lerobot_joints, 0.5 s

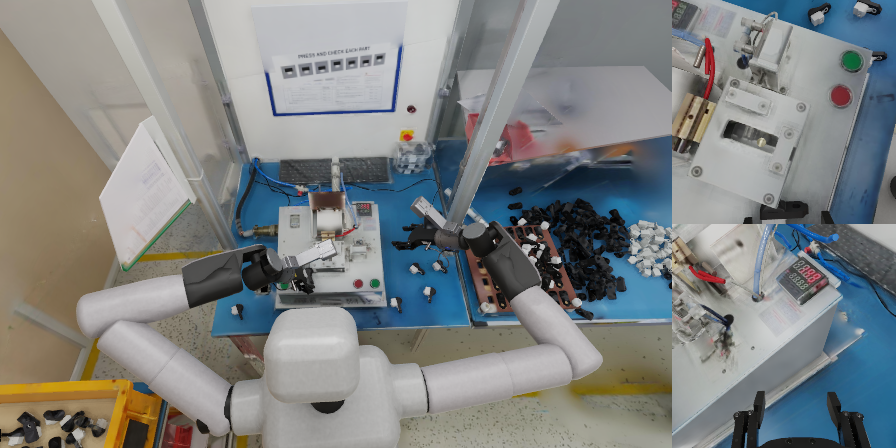R joints -62 95 60 -104 71 31 37, 467 -252 169, 48 61 -63, 77 -64 -4, 59. L joints -129 46 115 -127 -104 54 4, 363 49 164, 34 -31 -89, -92 -30 -24, 67. Camera -136 -25 1158, 56 -2 -83, -8 -100 -3
{"right_j1.pos": -61.6, "right_j2.pos": 94.9, "right_j3.pos": 60.4, "right_j4.pos": -104.0, "right_j5.pos": 71.5, "right_j6.pos": 31.1, "right_j7.pos": 37.2, "right_grip.pos": 83, "left_j1.pos": -128.8, "left_j2.pos": 45.5, "left_j3.pos": 115.4, "left_j4.pos": -126.8, "left_j5.pos": -104.3, "left_j6.pos": 54.2, "left_j7.pos": 4.5, "left_grip.pos": 95}

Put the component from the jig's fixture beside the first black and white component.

{"right_j1.pos": -61.6, "right_j2.pos": 94.9, "right_j3.pos": 60.4, "right_j4.pos": -104.0, "right_j5.pos": 71.5, "right_j6.pos": 31.1, "right_j7.pos": 37.2, "right_grip.pos": 81, "left_j1.pos": -128.5, "left_j2.pos": 42.4, "left_j3.pos": 119.8, "left_j4.pos": -125.7, "left_j5.pos": -103.5, "left_j6.pos": 49.6, "left_j7.pos": 5.7, "left_grip.pos": 96}
